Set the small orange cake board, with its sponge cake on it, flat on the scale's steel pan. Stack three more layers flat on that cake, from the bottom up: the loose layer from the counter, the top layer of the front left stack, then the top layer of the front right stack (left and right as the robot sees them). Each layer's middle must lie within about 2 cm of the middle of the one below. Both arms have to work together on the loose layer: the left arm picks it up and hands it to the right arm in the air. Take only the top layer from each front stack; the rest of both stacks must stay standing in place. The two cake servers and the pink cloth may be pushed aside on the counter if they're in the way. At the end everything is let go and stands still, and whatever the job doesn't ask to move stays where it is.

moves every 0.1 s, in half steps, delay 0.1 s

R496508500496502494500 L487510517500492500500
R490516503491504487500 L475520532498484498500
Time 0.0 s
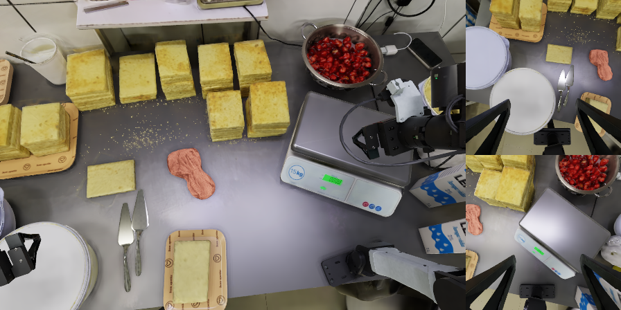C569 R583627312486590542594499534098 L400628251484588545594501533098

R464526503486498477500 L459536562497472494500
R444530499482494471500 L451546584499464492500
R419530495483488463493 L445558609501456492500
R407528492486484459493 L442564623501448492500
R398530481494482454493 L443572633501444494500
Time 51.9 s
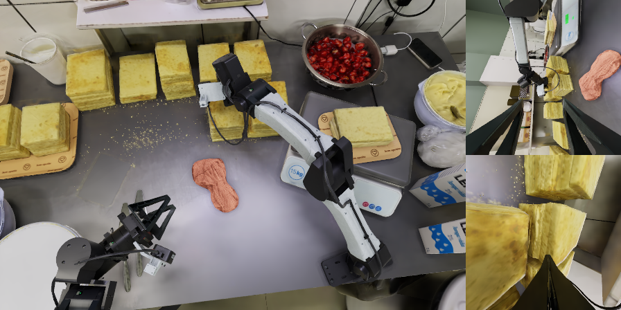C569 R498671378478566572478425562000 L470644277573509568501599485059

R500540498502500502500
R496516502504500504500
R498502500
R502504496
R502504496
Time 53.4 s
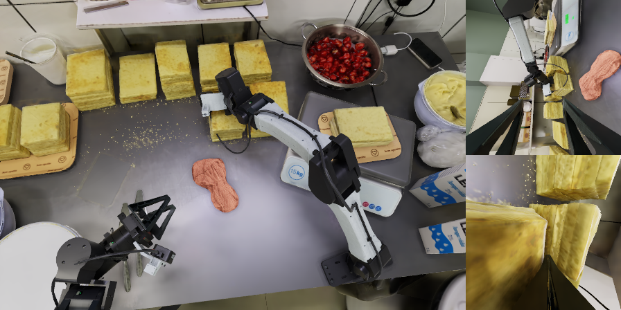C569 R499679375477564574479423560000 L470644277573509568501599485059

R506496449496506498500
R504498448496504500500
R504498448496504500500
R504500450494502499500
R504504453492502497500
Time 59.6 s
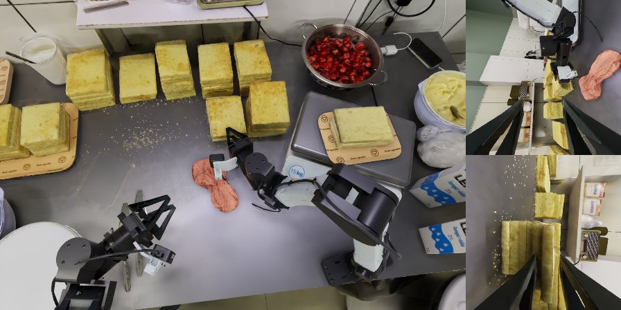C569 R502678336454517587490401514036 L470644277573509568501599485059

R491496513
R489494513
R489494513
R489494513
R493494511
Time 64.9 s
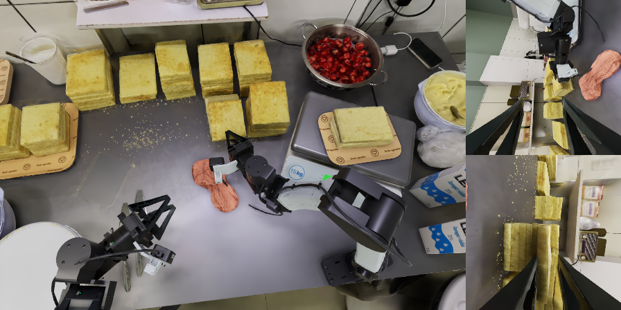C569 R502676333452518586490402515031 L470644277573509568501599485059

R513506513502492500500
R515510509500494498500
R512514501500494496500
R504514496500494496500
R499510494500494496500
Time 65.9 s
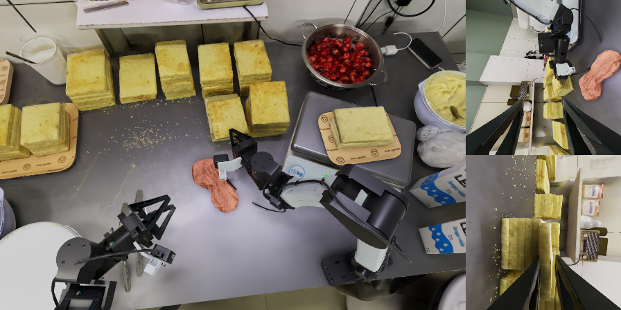C569 R504677335451518585491402515024 L470644277573509568501599485059

R500504498502496498491
R498502498502498498492
R498502498500498500493
R498500498500500500494
R498500498500500500494
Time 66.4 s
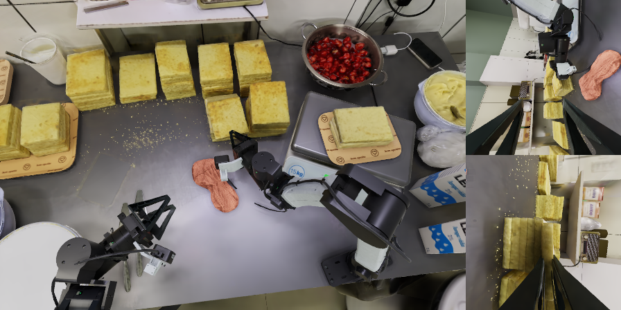C569 R504677335450518584489402515012 L470644277573509568501599485059

R498500500500500500495
R500502500500500500505
hold
hold
hold
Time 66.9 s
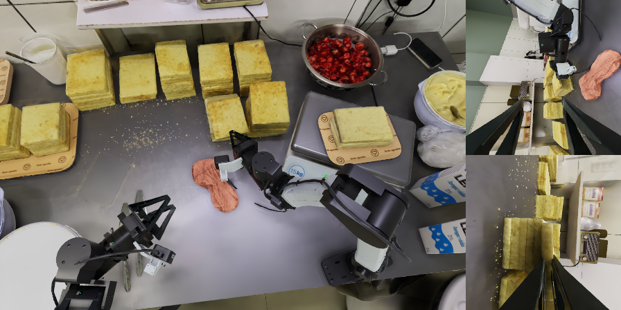C569 R504677335450518584489402515012 L470644277573509568501599485059

hold
R500502500500500500526
R500502500500500500526
R500502500500500500516
hold
R500504500
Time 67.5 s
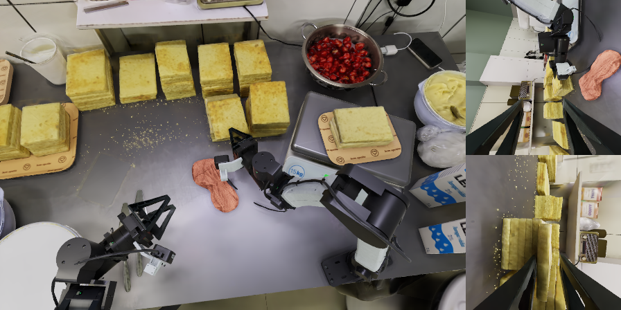C569 R504677335449517584490402514037 L470644277573509568501599485059

R500506500
R500504500
R502504500
R499504506
R495504510
R495504510
R497504512
R497504512
R497504512
R495504510500500498495
R495504508500500498495
R495504508500500498490
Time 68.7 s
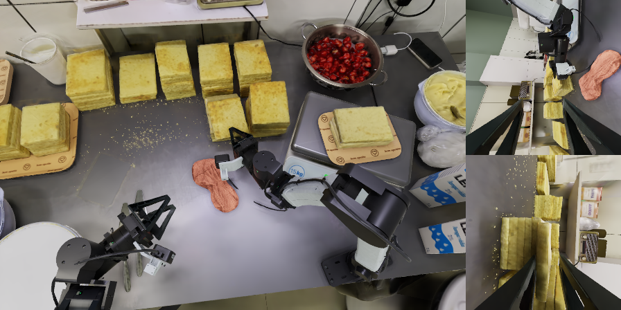C569 R504676335449517584490401514034 L470644277573509568501599485059

R497508506498500498490
R498512502498500498490
R500510502498500498490
R500506500498500498490
R500502500498500500491
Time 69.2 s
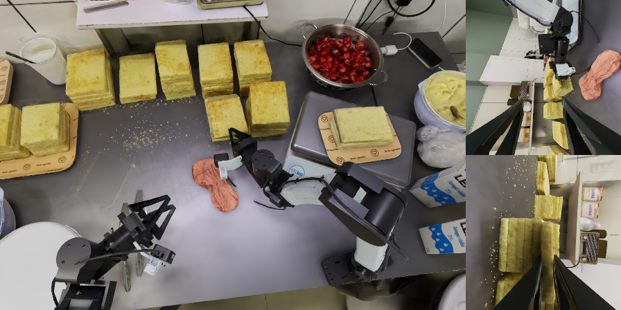C569 R504677336449517584489402514017 L470644277573509568501599485059

R500500500500500500492
R500500500500500500493
R500500500500500500494
R500500500500500500495
R502500500500500500495
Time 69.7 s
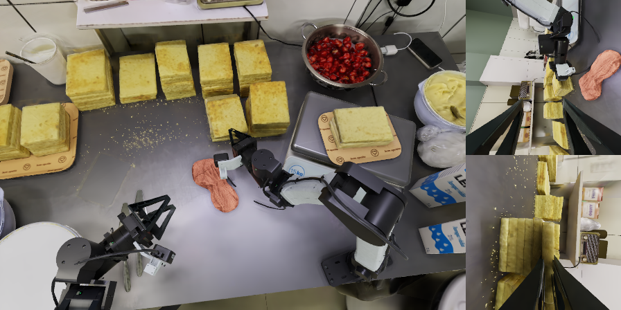C569 R504677336449518584489402514012 L470644277573509568501599485059

R502500500500500500505
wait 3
R504492496498502498500
R505482492496502496500
R507456487496504494500
R508432481496504494500
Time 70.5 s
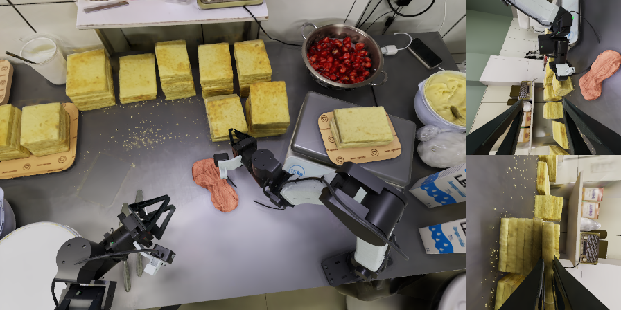C569 R504677336449518584489402515012 L470644277573509568501599485059

R508410479498506496500
R506394475500506500500
R504384476502508504500
R506378479504510506500
R525376484505518510500
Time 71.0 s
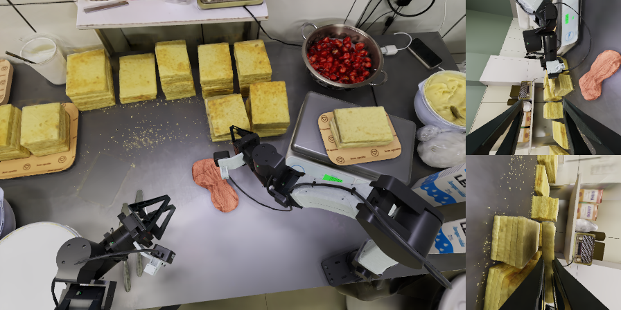C569 R505667333450524583484403518012 L470644277573509568501599485059

R543376486503526512500
R583406487501542510500
R615432486501556508500
R639450488503568506500
R653466487502574502500
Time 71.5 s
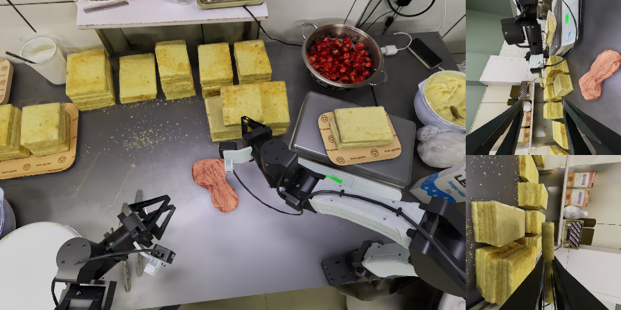C569 R514648331464522591489402519012 L470644277573509568501599485059

R662474488502578502500
R666474488502580502500
R668470488504580504500
R670468488506580503500
R669464486508580505500
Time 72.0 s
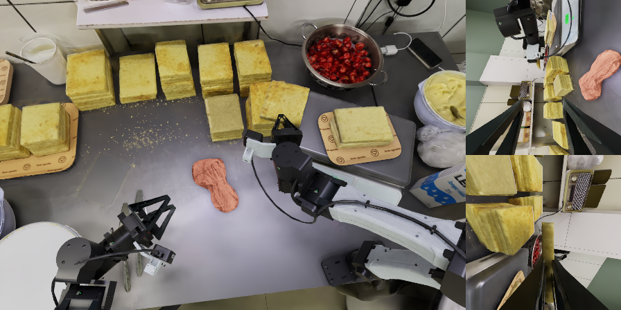C569 R535645330499522598495403522012 L470644277573509568501599485059

R665458484508580505500
R659462480510578505500
R655464479510578503500
R651478477508574499500
R645488478505572494500
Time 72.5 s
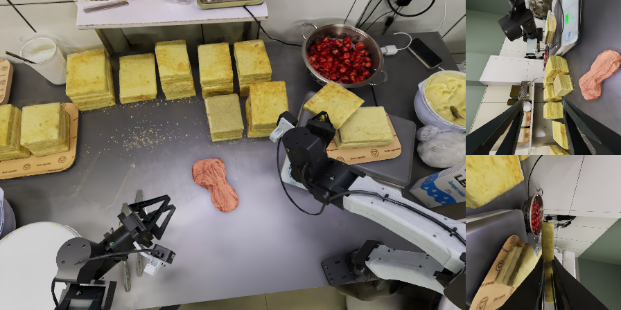C569 R565642332545522587506403522012 L470644277573509568501599485059

R621492482505562494500
R599496484503552494500
R571488482506536496500
R551478482510526495500
R533476481509516491500
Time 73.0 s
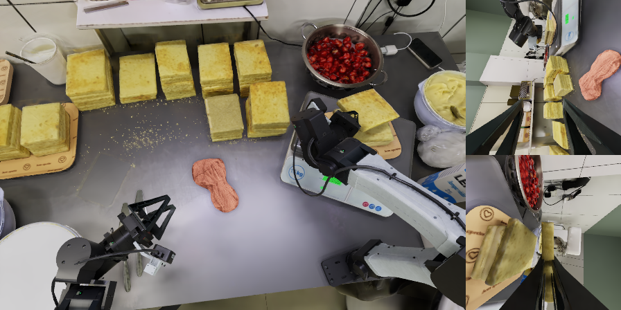C569 R583643332568525569516403520012 L470644277573509568501599485059

R523474484509512489500
R519474484509512489500
R519474484509510489500
R519474484509510489500
R517474485507510489500
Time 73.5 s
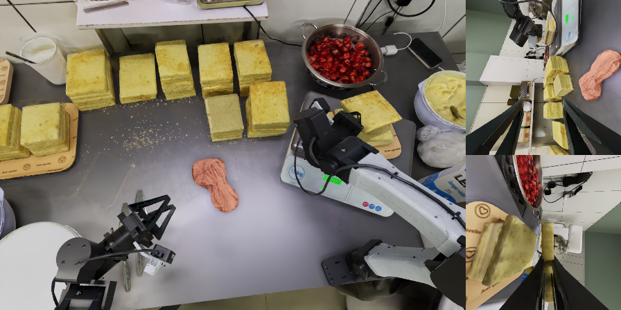C569 R584643332569525568517403519012 L470644277573509568501599485059

R517476487507510489500
R513480487505508492500
R509482491506506496500
R505486494
R502488498
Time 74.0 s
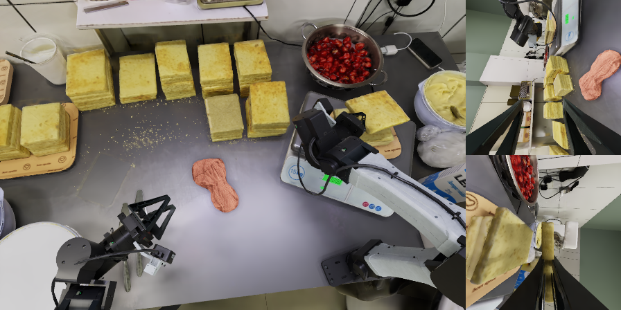C569 R586642331573521565513402517012 L470644277573509568501599485059

R500492500
R498496500
hold
hold
R498516500497498506490
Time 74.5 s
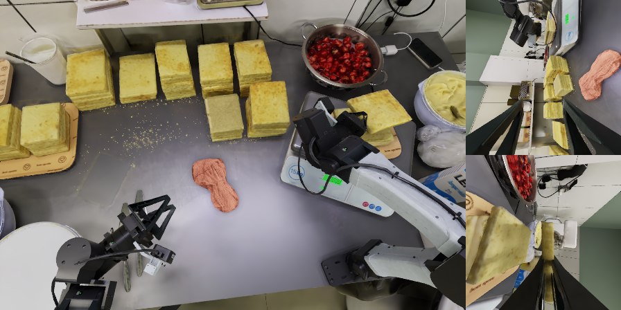C569 R587641330574520565512402516012 L470644277573509568501599485059

R496534498493496509490
R494554497489496511500
R492572497483494513500
R494582495481496510500
R495588492476496506505
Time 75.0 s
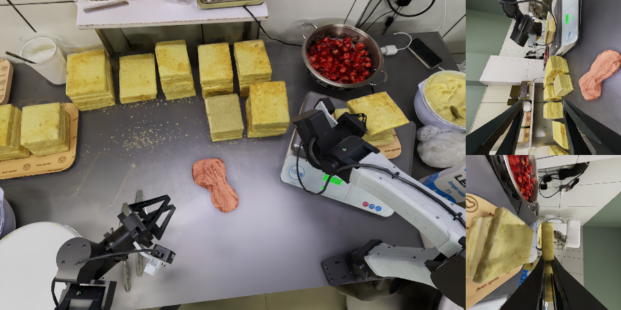C569 R586642330572523565517403515011 L470644277573509568501599485059

R494576495476496506509
R492564499476496506500
R492556501477496510514
R490550503475496512506
R490548505473496516510
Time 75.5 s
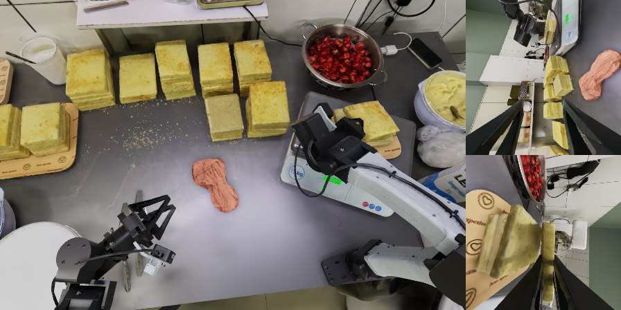C569 R586647329571529564522404520019 L470644277573509568501599485059

R490550505471496518506
R492554505469496517515
R494556503469498517510
R494550504473498512510
R496544504479498510506
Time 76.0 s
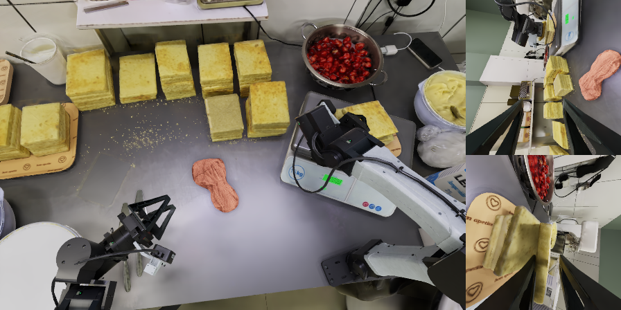C569 R587647329568540561531409526037 L470644277573509568501599485059

R494542503482498506500
R492542503484498503500
R490540503484498503500
R490540505484496503500
R490538505484496503500
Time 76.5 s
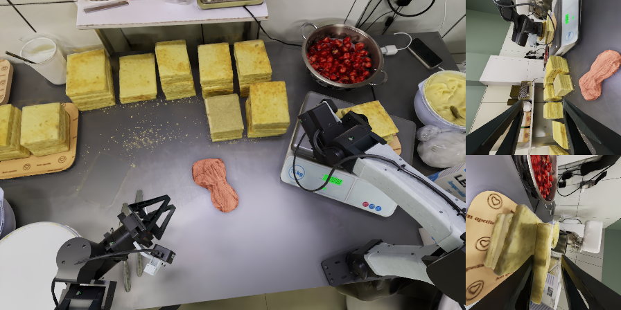C569 R587648329567543560533410528041 L470644277573509568501599485059

R492534503488498503500
R496522500492498501500
R498512498
R500506498
R502504498
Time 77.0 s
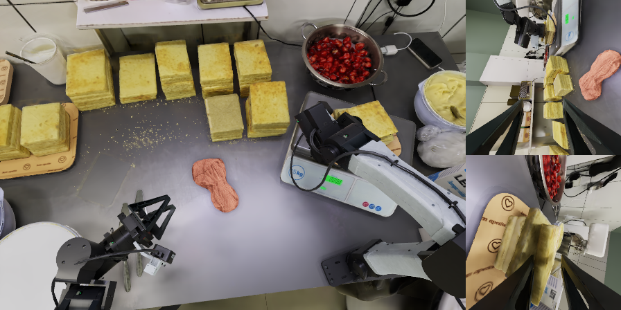C569 R586652330566548558534412533041 L470644277573509568501599485059

R502502498
R502502498
R502502498
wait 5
R495498488
R486496479500502496500
R481492467501502494500
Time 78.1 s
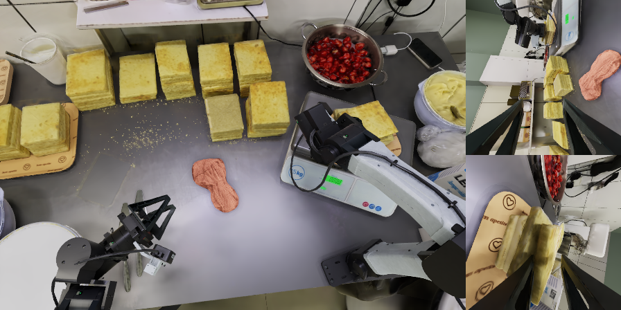C569 R586653329566548558534412534041 L470644277573509568501599485059

R475486462503504494500
R473480462505504494500
R473474464505506494500
R469458468502502496500
R465444471498500496500
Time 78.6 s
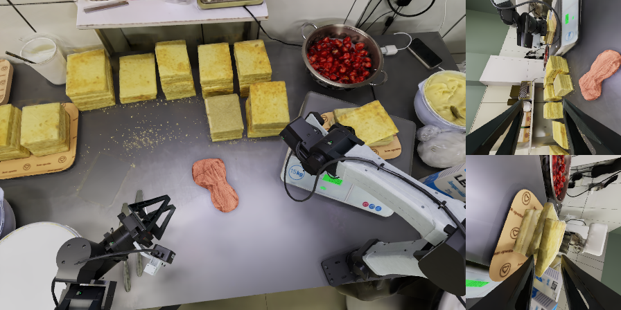C569 R580653322567548557532412536041 L470644277573509568501599485059

R453444492482492504500
R441458511464484507500
R427476544449472514490
R417490565439462517490
R402496595446446523487
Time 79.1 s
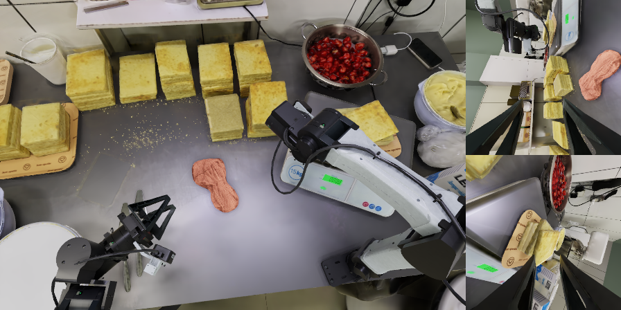C569 R567643327558558557534419548035 L470644277573509568501599485059

R387500614454436526492
R376508625466422527489
R365512638478412528492
R370524644492406525489
R370526650504402522492
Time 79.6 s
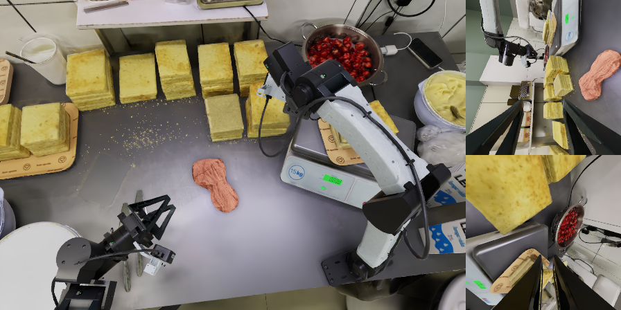C569 R550644350529578556521438575017 L470644277573509568501599485059

R383546638511406517492
R393556632517408515500
R413546610521422510500
R428538592523434508500
R445518565519452508496
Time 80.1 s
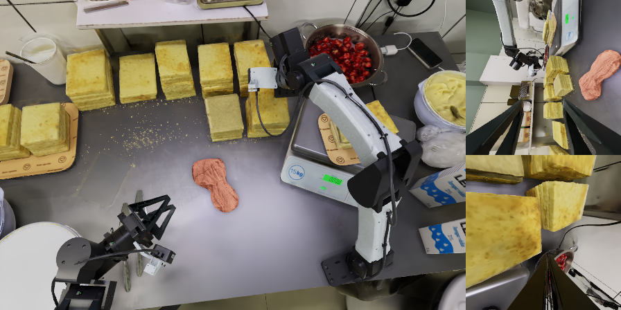C569 R538657372497579562488438578004 L470644277573509568501599485059

R457502542515468511500
R464492527511480511500
R469492519509486509500
R473496514507488509500
R475496514507490509500
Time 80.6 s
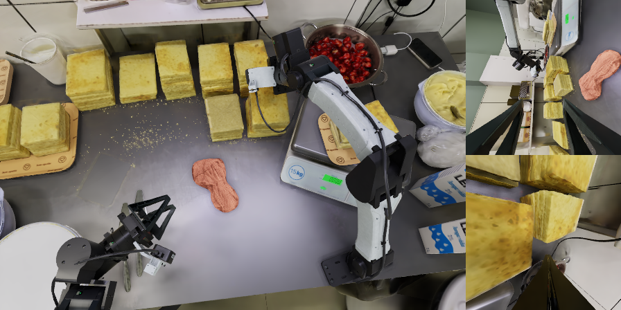C569 R536659377489576564479435573000 L470644277573509568501599485059

R475498512505490510500
R481498512505492508500
R487500507502494504500
R492502505
R498504502
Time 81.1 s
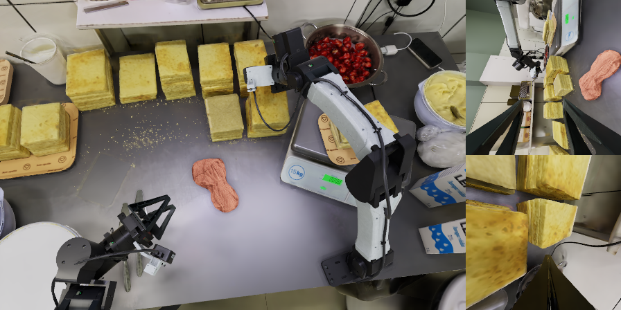C569 R533658379483573566478432570000 L470644277573509568501599485059

hold
R502496502
R502496502
R502496502
R502496502
R500496500
R500496500
R500496500
R500496500
R498502504502502502500
R497510508504502502500
R495526508
R495544506
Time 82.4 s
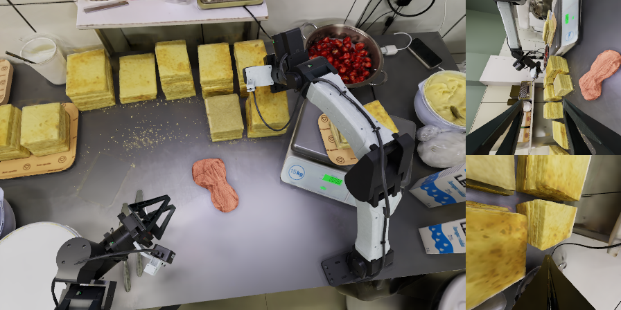C569 R532658380482573566478431569000 L470644277573509568501599485059

R498556500
R500554496
R500544496498502500500
R502536496
R500522496
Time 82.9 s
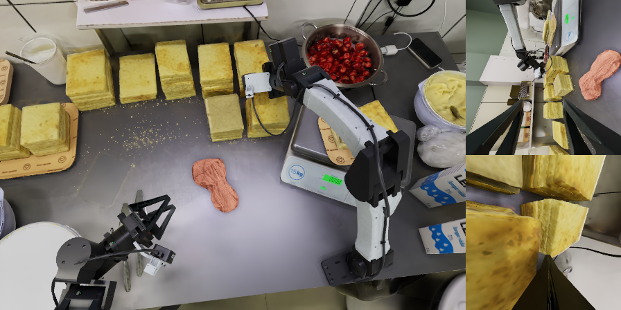C569 R532666380482573566478432570000 L470644277573509568501599485059

R500518496
R500512496
R500510496
R501502490
R501492484502504502500
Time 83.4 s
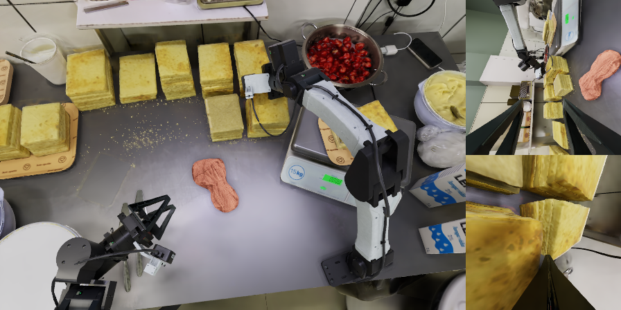C569 R532668380482573566478431569000 L470644277573509568501599485059

R502490476
R503486468
R506480457
R506482449
R503484446
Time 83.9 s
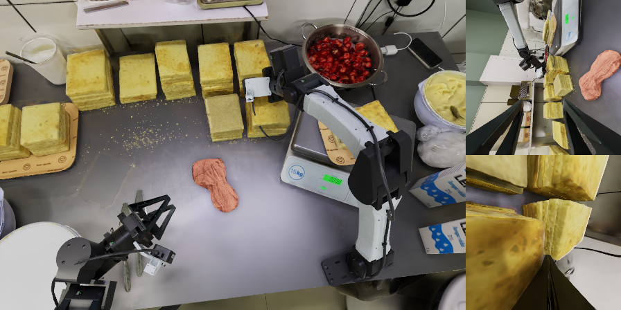C569 R532669379481571567479430568000 L470644277573509568501599485059

R503486446498506498500
R505488445498506498500
R505488445496504498500
R508492447496504498500
R508494449494504497500
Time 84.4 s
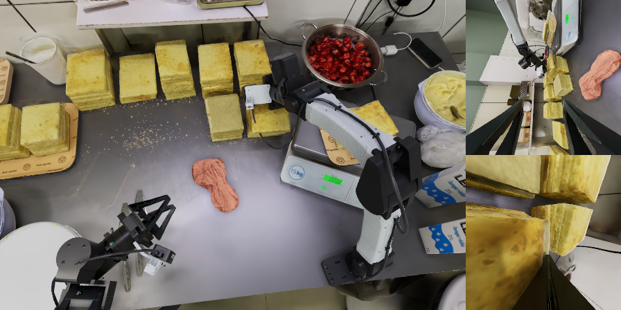C569 R532669372482571568480430568000 L470644277573509568501599485059

R508480457494504497500
R511464463492506495500
R512452477490506495500
R511440487487504493500
R507400491504508500500
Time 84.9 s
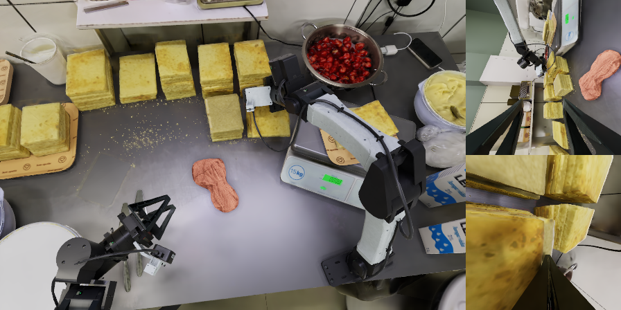C569 R533666369483573566479432570000 L470644277573509568501599485059

R507384489514512505500
R513426467518518504500
R514436451527522506500
R514432425539526511500
R515426416547530514500
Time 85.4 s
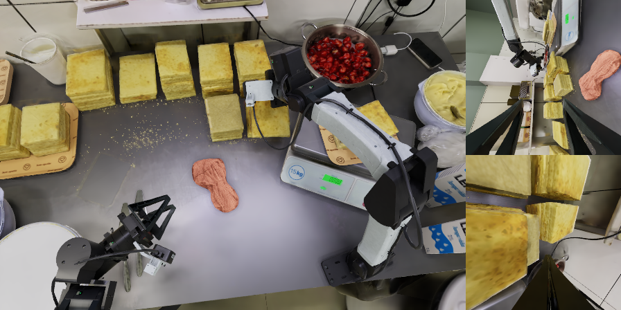C569 R533658366487569571482428567000 L470644277573509568501599485059

R518424408554534516514
R522418406558538517506
R525422395560540519506
R531426389562542521500
R532432385562544521512
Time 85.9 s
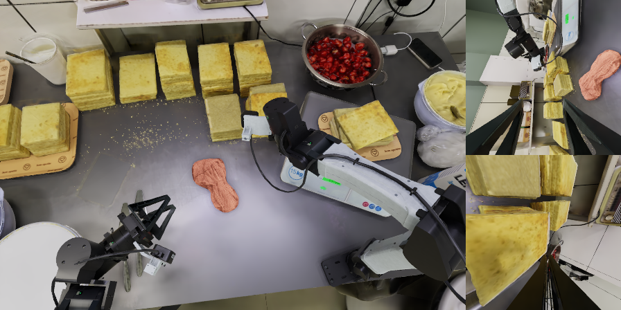C569 R534656343495551586489414550006 L470644277573509568501599485059

R536436383560544523510
R533448395554540524517
R532462405550534526513
R527498438538526517522
R519532460527518510517
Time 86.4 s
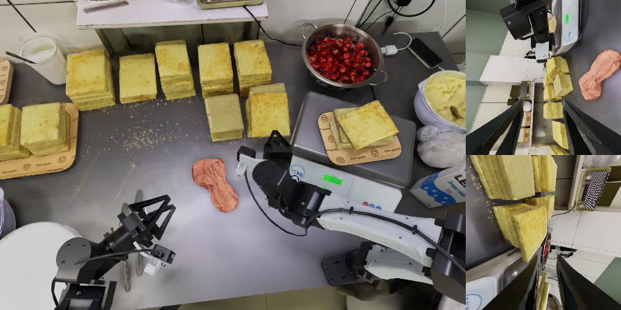C569 R533656321504526596496404526032 L470644277573509568501599485059

R519540482519514506521
R517548491512510503513
R515524493510508503511
R512500495510508505505
R512488495508506505500
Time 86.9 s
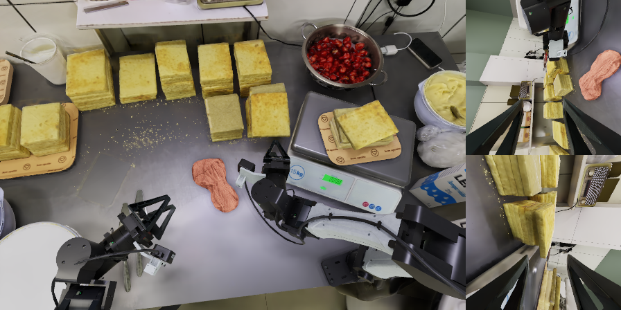C569 R534666318508520598497402520060 L470644277573509568501599485059

R513490493506506501500
R513494493506506499500
R515496493504506498500
R515498491504506498500
R513498491502506498500
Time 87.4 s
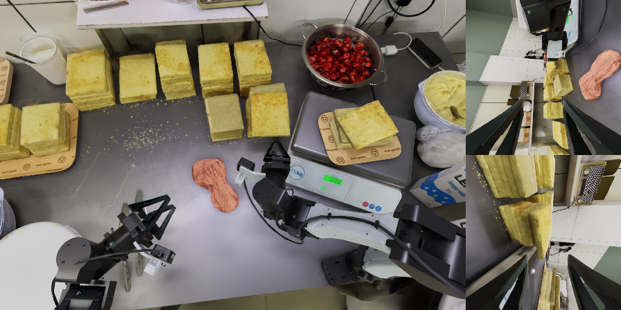C569 R534665318508518598499402518061 L470644277573509568501599485059

R509496493
R506494497
R504496500
hold
hold
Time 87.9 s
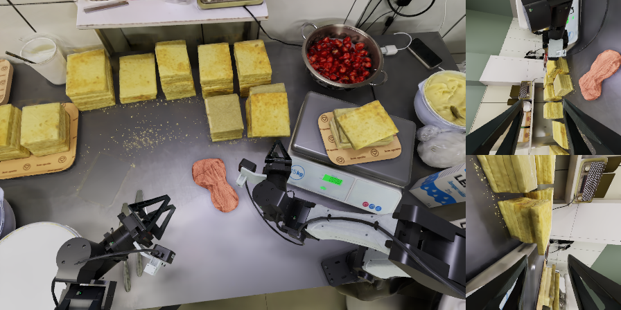C569 R535665318511517598498401517061 L470644277573509568501599485059

hold
R491502513500494504500
R480506526501490506500
R471508543501488508500
R463516555503486506500
R463518561502488504500
R459508566503488506500
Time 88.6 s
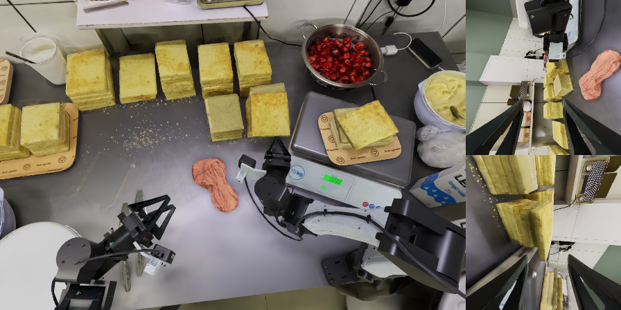C569 R535668322509517598499401517061 L470644277573509568501599485059

R471500563504490506500
R485504559502494502500
R492512545502494498495
R491514535500496498495
R482506526500494500500
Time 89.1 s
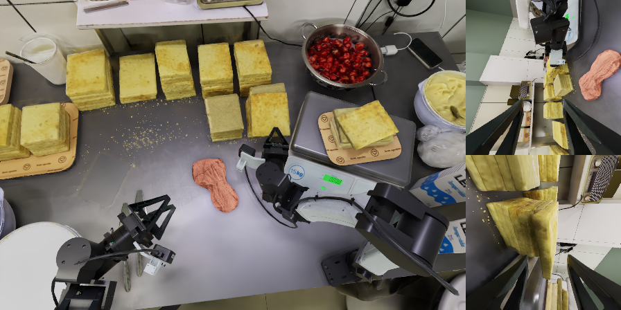C569 R536671331511517598498402517058 L470644277573509568501599485059

R480500520502492502500
R479498518502492502495
R479500518502492502495
R481502518500494502490
R481502518500494502490
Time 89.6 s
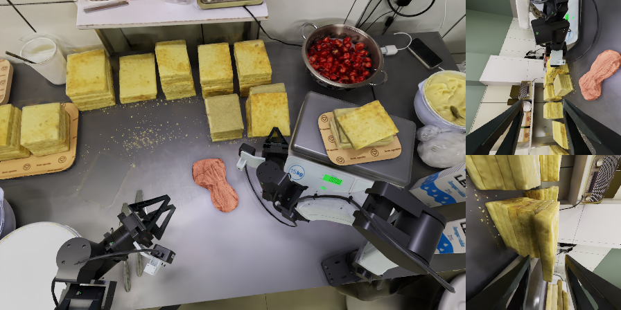C569 R536671331510517598498402517052 L470644277573509568501599485059

R485500513500494502490
R489498507502496502490
R492498503502496502490
R496498502500498502490
R498498500500500502490
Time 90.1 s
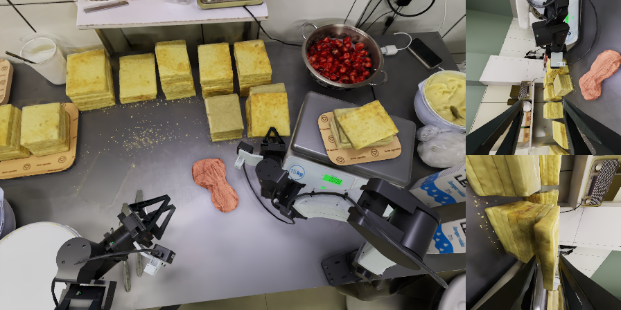C569 R534671333508517598498401517034 L470644277573509568501599485059

R500498500500502500490
R502498500500502500490
R502500500500500500490
R502502498500500500490
R502504498498500500491
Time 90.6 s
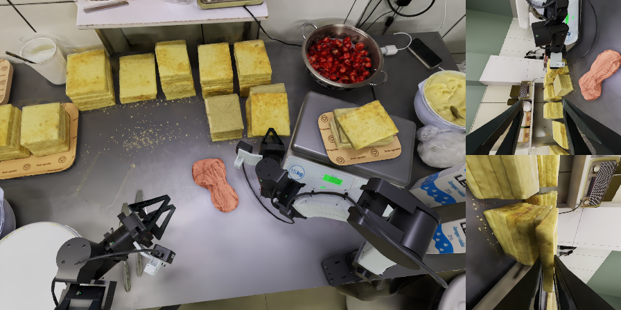C569 R533671334507516598499401516017 L470644277573509568501599485059

R504504498498500498492
R504506498498500498493
R504506498498500498495
R504506498498500498505
R504506498
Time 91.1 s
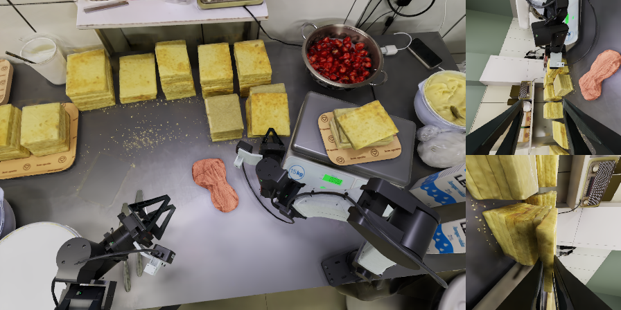C569 R533670334507516598499401516015 L470644277573509568501599485059

R504506498
R504506498
R504506498
R504504498
R504504498
R504504498
R504504498
R504504498
R502504498
R502504498
R502504498
R502504498
R505488494498502496500
R511472487496504494500
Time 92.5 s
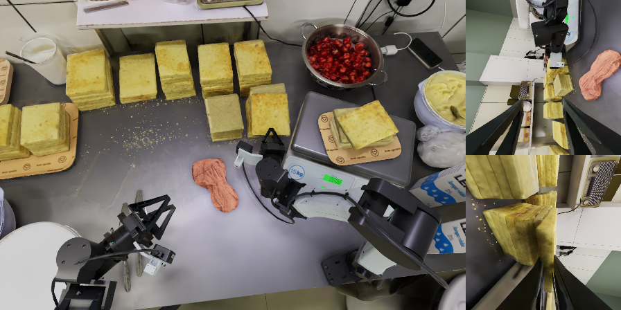C569 R533671334507516598499401516015 L470644277573509568501599485059

R512446477496504496500
R512424473500506498500
R508404471504508502500
R504394474506510505500
R514378479509516507500
